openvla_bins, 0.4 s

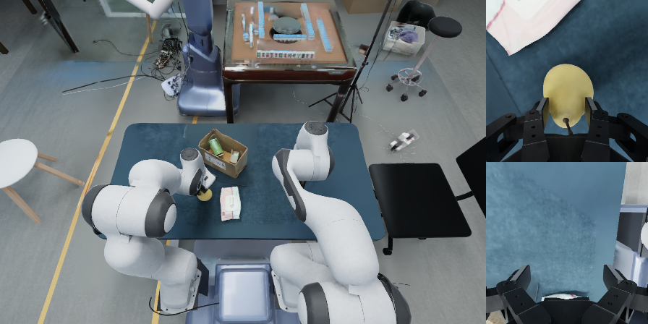R 218 64 1044, -1 51 86, 2 86 -51, 85. L -204 135 1259, 1 51 86, -58 71 -41, 41. Camera 1235, 0 -51 -86

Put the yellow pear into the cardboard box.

128 128 128 128 128 128 255 130 107 99 127 137 143 61
